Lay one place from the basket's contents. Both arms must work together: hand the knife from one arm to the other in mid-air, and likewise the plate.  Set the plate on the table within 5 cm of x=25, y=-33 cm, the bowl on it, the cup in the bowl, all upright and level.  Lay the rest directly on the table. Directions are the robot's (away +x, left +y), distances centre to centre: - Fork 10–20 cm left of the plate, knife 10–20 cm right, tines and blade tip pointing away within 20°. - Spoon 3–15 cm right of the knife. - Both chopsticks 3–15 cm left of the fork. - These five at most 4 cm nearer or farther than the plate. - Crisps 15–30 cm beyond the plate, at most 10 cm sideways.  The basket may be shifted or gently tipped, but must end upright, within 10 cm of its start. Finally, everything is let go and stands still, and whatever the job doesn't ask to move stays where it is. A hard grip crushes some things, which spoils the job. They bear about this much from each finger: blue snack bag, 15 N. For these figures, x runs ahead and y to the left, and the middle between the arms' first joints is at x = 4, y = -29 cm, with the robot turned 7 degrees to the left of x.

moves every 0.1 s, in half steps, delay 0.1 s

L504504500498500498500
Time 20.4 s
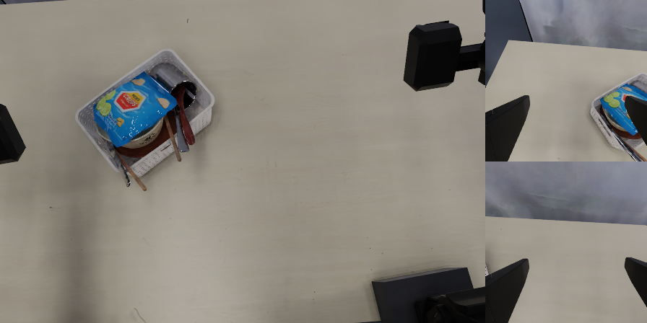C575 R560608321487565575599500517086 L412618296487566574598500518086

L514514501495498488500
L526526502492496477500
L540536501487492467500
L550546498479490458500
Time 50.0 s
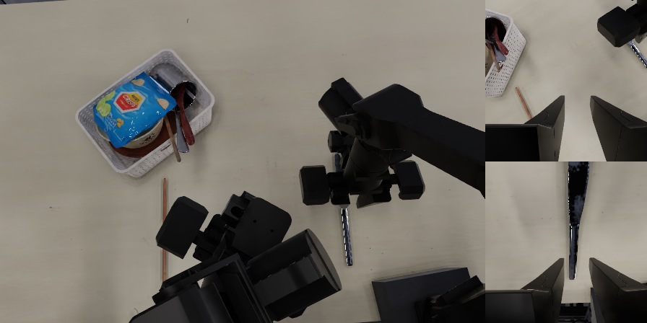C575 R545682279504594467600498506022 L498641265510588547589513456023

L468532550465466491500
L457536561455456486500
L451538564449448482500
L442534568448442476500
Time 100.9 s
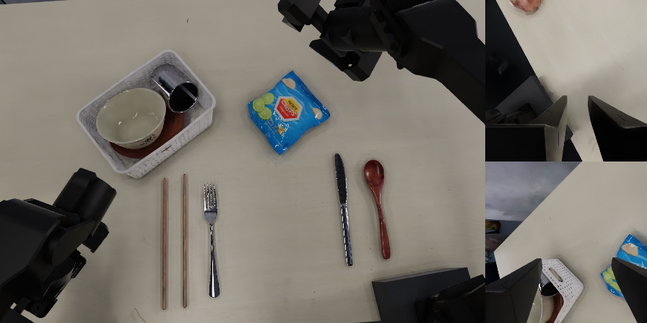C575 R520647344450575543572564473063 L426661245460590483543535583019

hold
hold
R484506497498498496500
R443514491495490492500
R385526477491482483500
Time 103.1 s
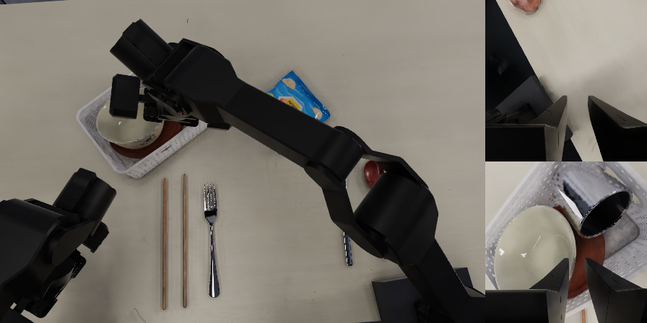C575 R465670319469593522595532499025 L426661245460590483543535583019

R491520507
R489524507
R489526507
R494518504
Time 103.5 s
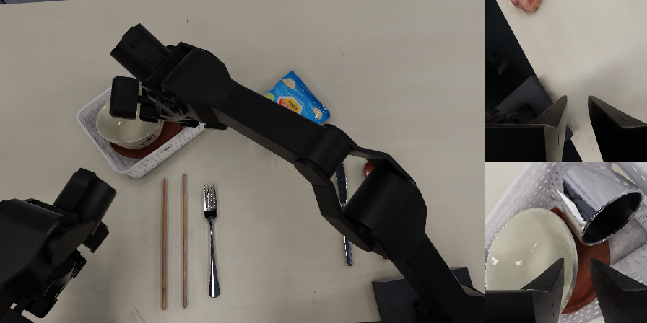C575 R463674320469593522595532498022 L426661245460590483543535583019

R496504502
R498498500500500500477
R500498502500500500477
R500502500500500500491
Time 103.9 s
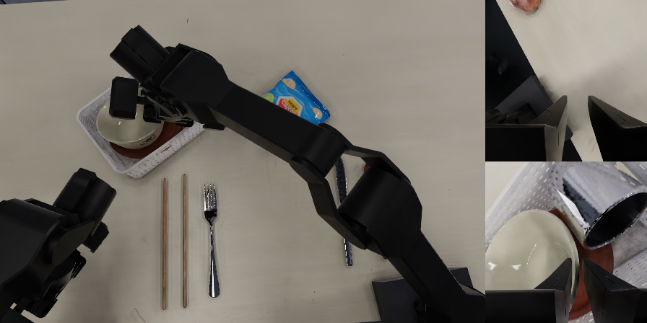C575 R463675320469593522595532498003 L426661245460590483543535583019

hold
hold
hold
R500482502502502504497
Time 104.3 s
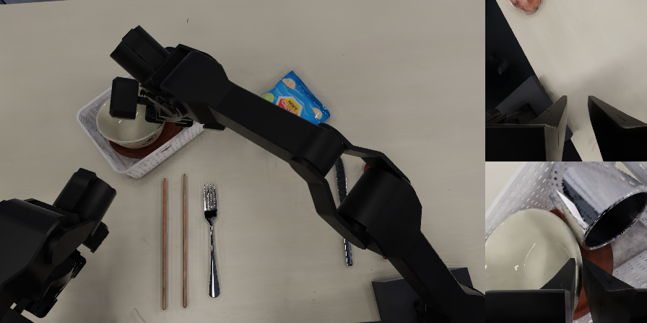C575 R463675320469592522595532498003 L426661245460590483543535583019

R500464500505500508497
R498450500507500511497
R498444502509500513497
R502434500507500507497
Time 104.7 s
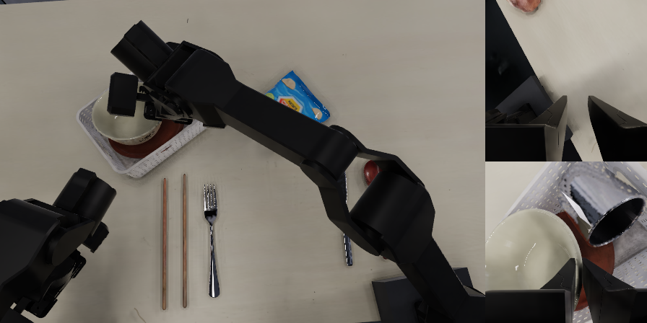C575 R463666320463589526592538500003 L426661245460590483543535583019

R504422498504502504497
R514422495506504500497
R523426492510508501497
R517458493506506500497
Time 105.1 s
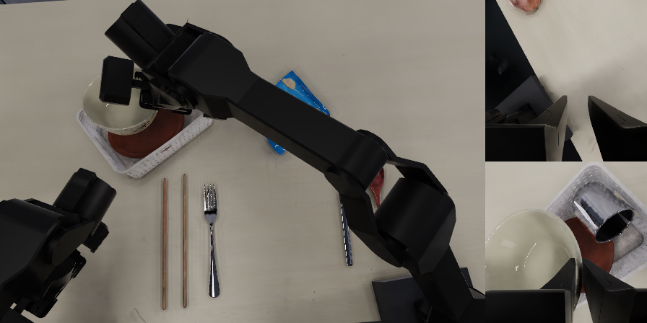C575 R465653320464588530592538499003 L426661245460590483543535583019

R506486496
hold
hold
R498494502
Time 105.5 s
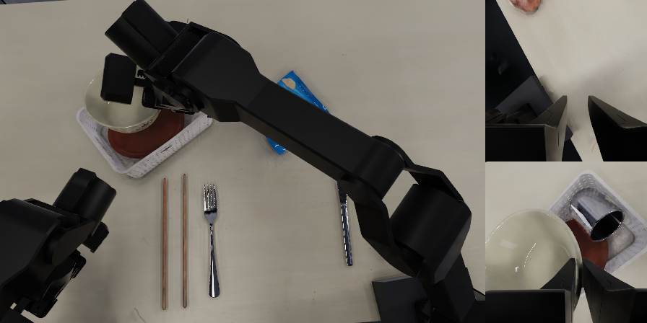C575 R466652319464588531592538498003 L426661245460590483543535583019

R498494502
R498496502
hold
hold
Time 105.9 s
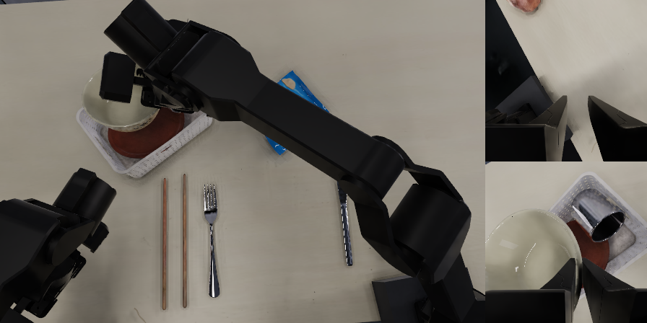C575 R466651319464588531592539498003 L426661245460590483543535583019

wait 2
R506500504
R522504520502502500497
R545508540
R570512558504504500497
R593516570506506500497
R614522575506508500497
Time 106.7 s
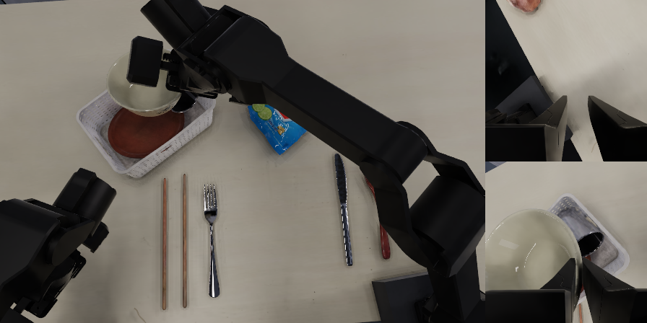C575 R482654332465587535592539496003 L426661245460590483543535583019

R634524575508510503497
R653530568510510503497
R668532558512510501497
R677532540512510499497
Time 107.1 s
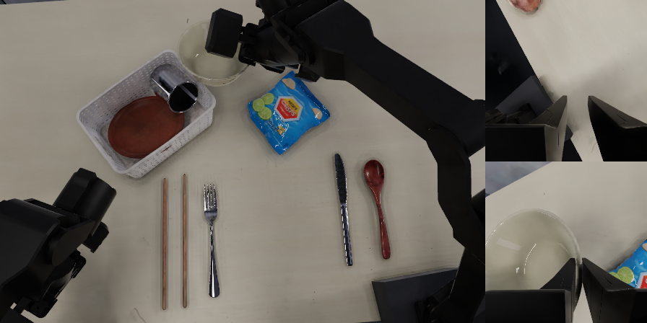C575 R509659343465584541591541492003 L426661245460590483543535583019

R681532522512512499497
R678532506514512499497
R674536488514512497497
R661534471514510495497
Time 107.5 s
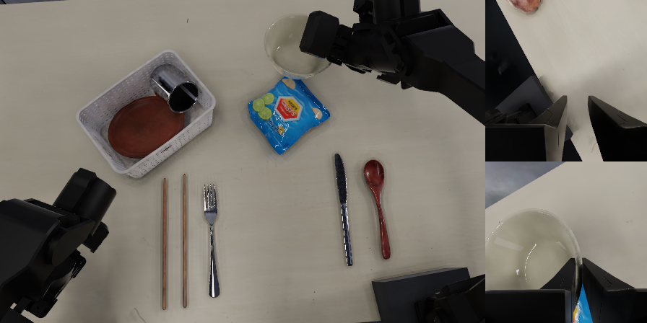C575 R545665345470580552590542488003 L426661245460590483543535583019

R644532457515510493497
R626528450513510493497
R607524446512510495497
R584520449510508495497
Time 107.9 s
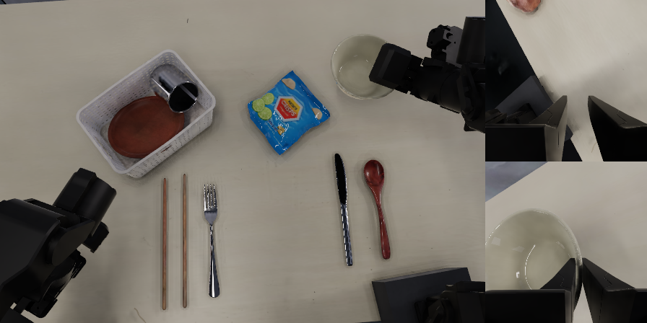C575 R571671335477576560591539485003 L426661245460590483543535583019

R564518455508506495497
R543512465506504494497
R526508478
R509502491
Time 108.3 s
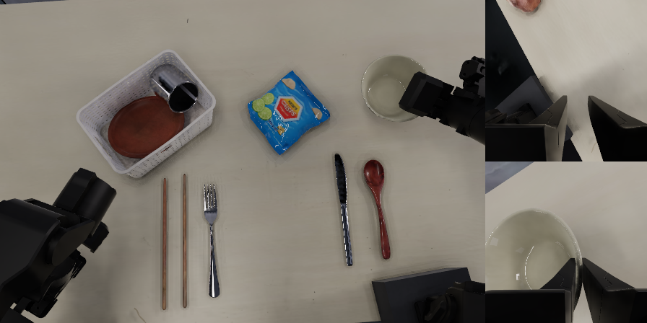C575 R581673328481574565591537484003 L426661245460590483543535583019

hold
hold
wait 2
R500512500
R500524502
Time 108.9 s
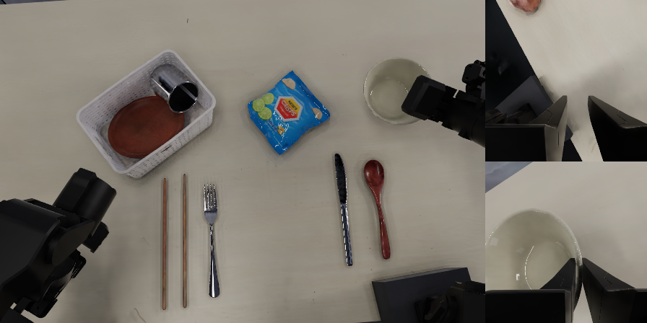C575 R581674328481574565592537485003 L426661245460590483543535583019

R500518500
R500520500
R498526500
R500520498
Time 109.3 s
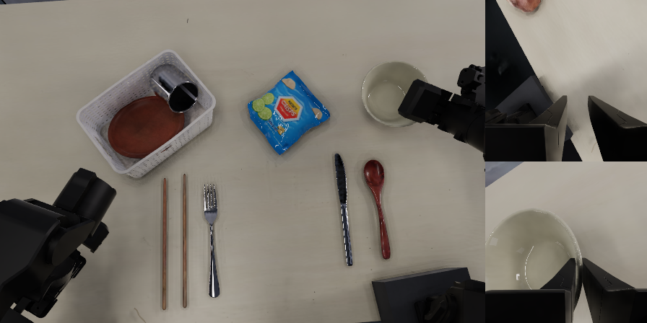C575 R581679328481574565592537485003 L426661245460590483543535583019

R500520500
R500524500
R498520500
R500508498
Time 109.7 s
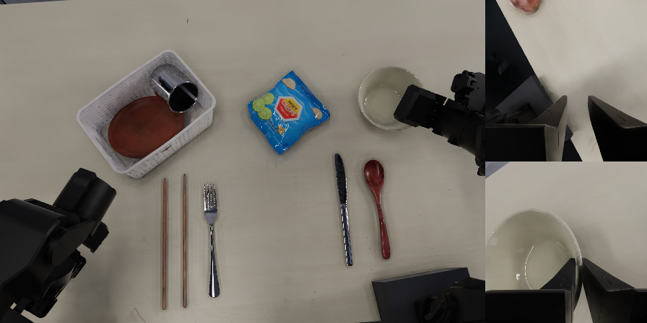C575 R581682328481574565592537485003 L426661245460590483543535583019

hold
R500500500500500500521
R500500500500500500521
R500500500500500500517
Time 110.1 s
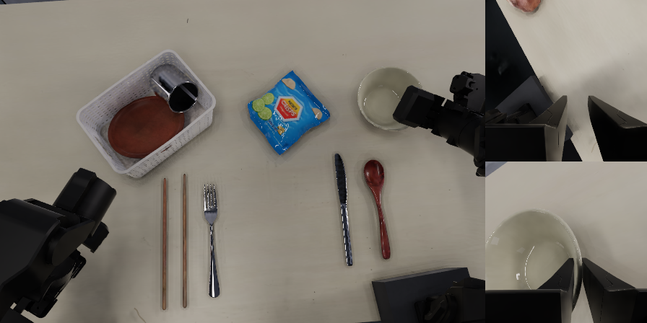C575 R581682328481573565592537485025 L426661245460590483543535583019

hold
hold
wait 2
R505474484
R511446467
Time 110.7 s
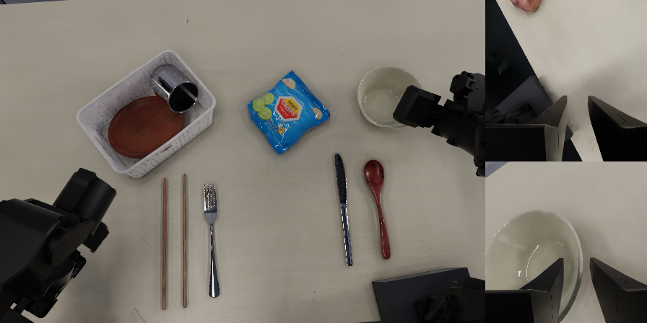C575 R582679326481573565591538485023 L426661245460590483543535583019

R487428465500494498500
R458424471500488494500
R433428487501482492500
R424436496499480490500
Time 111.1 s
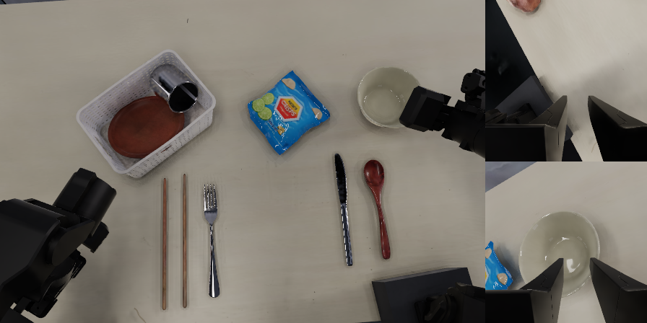C575 R573664322478574563594534494023 L426661245460590483543535583019

R426446500499480490500
R438454501501484492500
R468476501500492496500
R490492501
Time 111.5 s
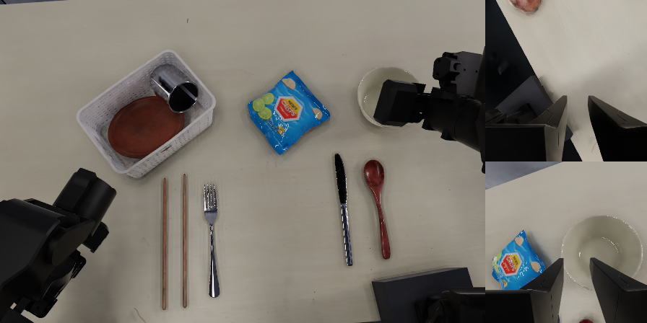C575 R562657322475575561596529503023 L426661245460590483543535583019

hold
hold
hold
R494500504500498498500
R473498514500492496500
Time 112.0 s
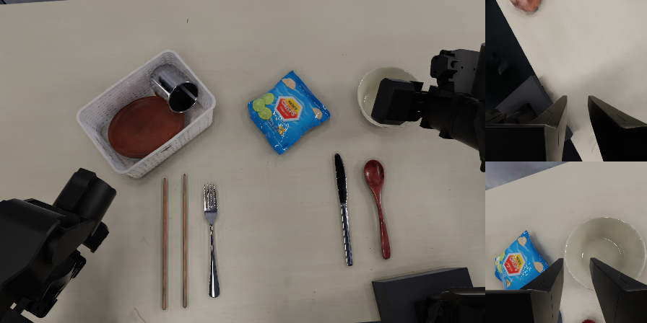C575 R562657322475575561596529503023 L426661245460590483543535583019

R445496530500486494500
R414496541501478490500
R384498547501472486500
R354502545503468484500
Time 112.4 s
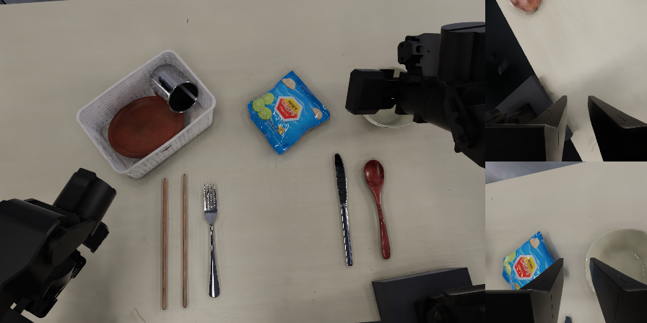C575 R542657331471577557596521520023 L426661245460590483543535583019

R333508535503466484500
R314514519505464484500
R301522500507464485500
R301528478509464485500
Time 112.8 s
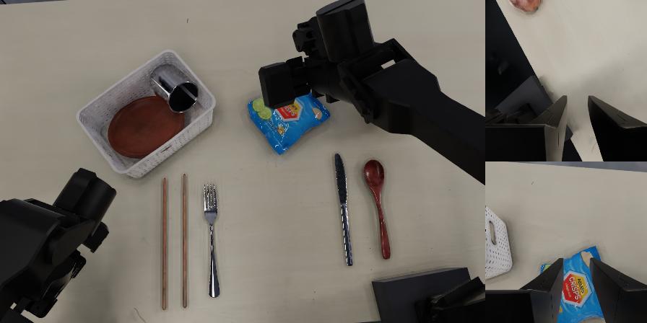C575 R510660334467579552590511541023 L426661245460590483543535583019

R311532459509466487500
R330532446509470489500
R360530445509474491500
R398524452506482494500
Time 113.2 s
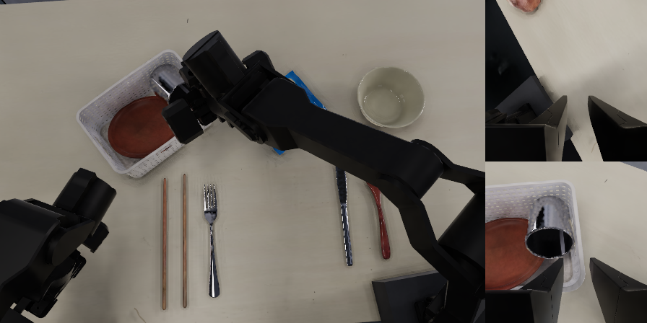C575 R473668322462579549578500562023 L426661245460590483543535583019

R438514469504488496500
R475506488
R496498500
hold
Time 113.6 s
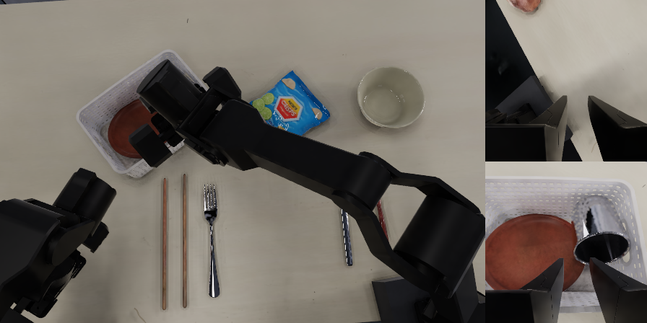C575 R467669319461578548576498565023 L426661245460590483543535583019

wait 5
R494510506498500500500
R491520513496500498500
R489524515494500496500
R489522513494500496500
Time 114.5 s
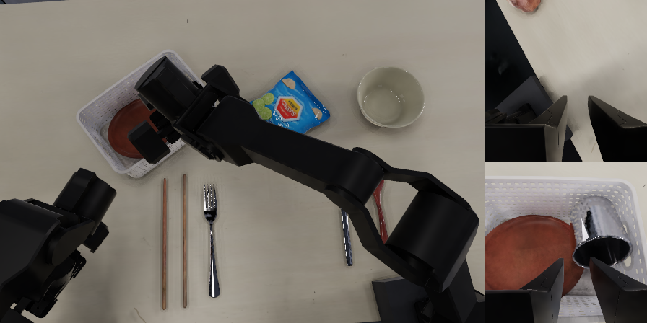C575 R466672321462580547576498565023 L426661245460590483543535583019

R487522513
R487524513496498498500
R489524513496498496500
R489524513
